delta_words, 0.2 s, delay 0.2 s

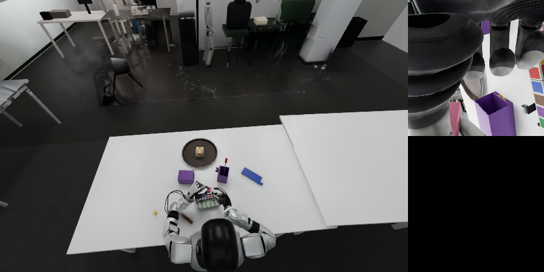R 40 922 349, -90 -17 39, -26 -51 -82, 49, tips -10 -71 134, -10 -133 132, 4 -79 86, 19 -84 84, 33 -87 74. L 6 916 364, 96 22 15, 12 -86 49, 15, tips -10 82 132, -13 110 132, -1 79 85, 14 83 83, 28 83 77. Camera 1062, -1 77 64, 100 2 0

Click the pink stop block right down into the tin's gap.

R left 8 up 2 away 4 tipnear 1 tipleft 1 open 4t500499500i500500500m500500500r500500500 L right 0 close 15t500500500i500500500
